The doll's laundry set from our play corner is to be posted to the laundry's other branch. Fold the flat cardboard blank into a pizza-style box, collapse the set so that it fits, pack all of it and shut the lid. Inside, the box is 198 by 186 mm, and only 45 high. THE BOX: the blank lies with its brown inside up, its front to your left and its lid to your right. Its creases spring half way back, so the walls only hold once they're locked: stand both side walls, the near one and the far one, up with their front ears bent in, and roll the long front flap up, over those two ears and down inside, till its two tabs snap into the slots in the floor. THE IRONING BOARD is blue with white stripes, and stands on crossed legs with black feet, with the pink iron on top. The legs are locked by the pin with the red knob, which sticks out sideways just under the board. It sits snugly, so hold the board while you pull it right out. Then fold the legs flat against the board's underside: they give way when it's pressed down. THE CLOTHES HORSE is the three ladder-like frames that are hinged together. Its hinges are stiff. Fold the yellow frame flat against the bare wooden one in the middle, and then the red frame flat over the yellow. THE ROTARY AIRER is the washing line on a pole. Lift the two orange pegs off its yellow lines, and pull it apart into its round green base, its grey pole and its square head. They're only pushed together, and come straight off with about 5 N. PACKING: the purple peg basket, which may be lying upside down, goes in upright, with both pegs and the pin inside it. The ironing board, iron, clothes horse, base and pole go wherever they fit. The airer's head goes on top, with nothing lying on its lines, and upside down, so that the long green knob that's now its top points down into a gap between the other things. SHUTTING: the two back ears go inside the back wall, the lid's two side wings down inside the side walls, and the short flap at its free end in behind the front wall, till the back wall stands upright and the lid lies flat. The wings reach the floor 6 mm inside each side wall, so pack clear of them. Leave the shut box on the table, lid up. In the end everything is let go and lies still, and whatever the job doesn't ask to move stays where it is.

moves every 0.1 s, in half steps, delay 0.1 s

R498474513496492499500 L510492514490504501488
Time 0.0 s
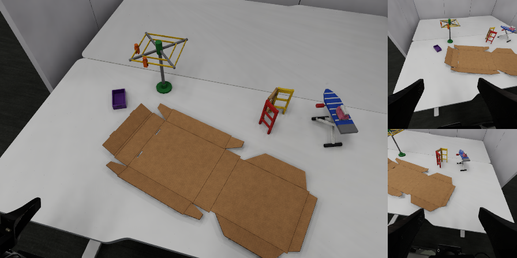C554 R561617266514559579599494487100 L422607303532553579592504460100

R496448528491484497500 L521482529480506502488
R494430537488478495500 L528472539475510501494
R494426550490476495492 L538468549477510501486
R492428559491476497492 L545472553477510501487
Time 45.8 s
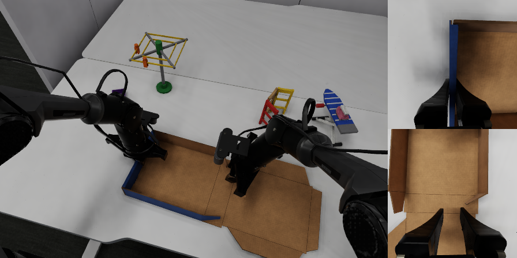C554 R521657335466593511530500595033 L462666351501600502595500468008

R471494423498502501505
R478496446
R485502444
R488506433
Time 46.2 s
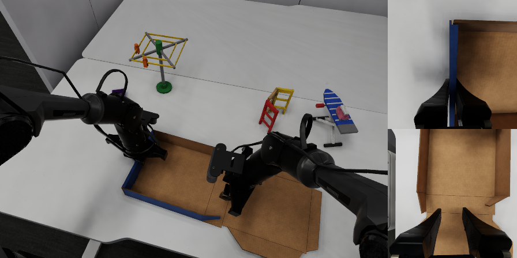C554 R517655325465593510529501596039 L462666351501600502595500468008

R491510419
R492514440
R495516464
R498532488
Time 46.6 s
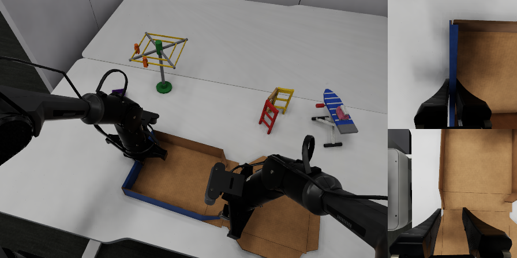C554 R516656313465593510529501596039 L462666351501600502595500468008

R499548498
R499546502
R501540502
R500526515498502499495
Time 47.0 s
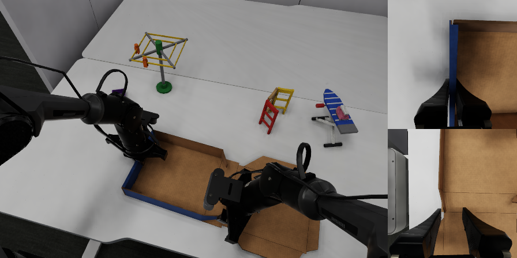C554 R515660313464593511531500595039 L462666351501600502595500468008

R500518527498502499495
R496512543499502498493
R495508552499502498495
R487508548
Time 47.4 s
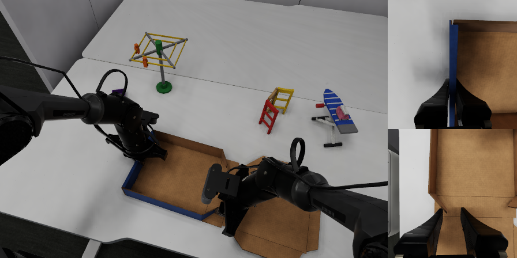C554 R514662317464593512531499595033 L462666351501600502595500468008

R481510541
R486512523493500498500
R492512507493500498500
R513492481493500498500
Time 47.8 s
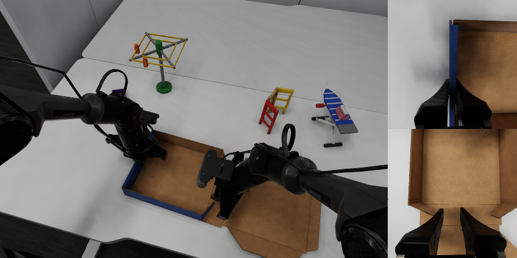C554 R512661326465592514532497595031 L462666351501600502595500468008

R530474466493500498500
R537464462495498497500
R529478471
R525484486
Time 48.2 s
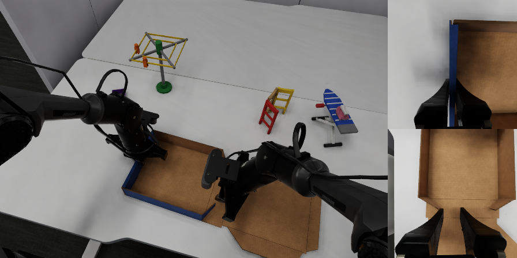C554 R515657323465593513531498595031 L462666351501600502595500468008

R522484498493500498500
R524482503
R521480506
R516484506
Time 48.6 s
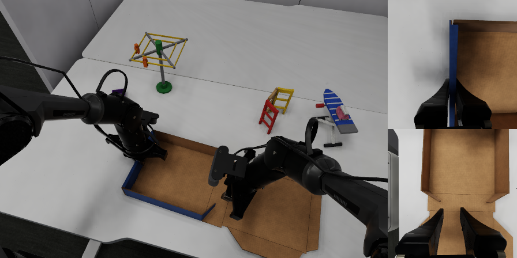C554 R518653323465593512530499595031 L462666351501600502595500468008

R514488504
R513488502
R513488502
R514488504
